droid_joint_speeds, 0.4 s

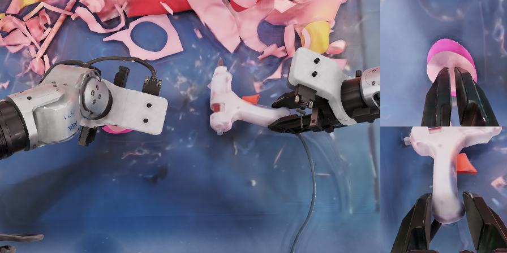R joints -56 -62 50 20 41 23 75, 261 -146 76, -11 70 -71, 87 -27 -41, 30. L joints -93 49 -104 0 -39 33 -39, 264 79 19, -4 -21 -98, -98 20 0, 6. Camera 174 -8 714, 11 -2 -99, 2 -100 3

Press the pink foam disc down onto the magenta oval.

[0.00, 0.00, 0.00, 0.00, 0.00, 0.00, 0.00, 1.00, -0.11, 0.03, 0.02, -0.06, -0.05, 0.06, -0.07, 0.93]
